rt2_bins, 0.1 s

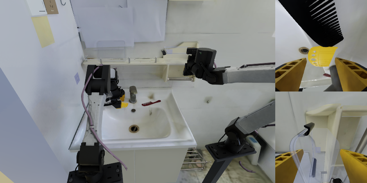R 372 -226 328, 98 -20 -3, -3 -2 -100, 89. L 455 165 9, -2 -28 -96, 94 -34 8, 69. Camera -280 197 577, 82 -17 -54, -20 -98 0

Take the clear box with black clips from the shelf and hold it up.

0 128 128 129 129 128 128 45 128 128 128 128 128 128 100
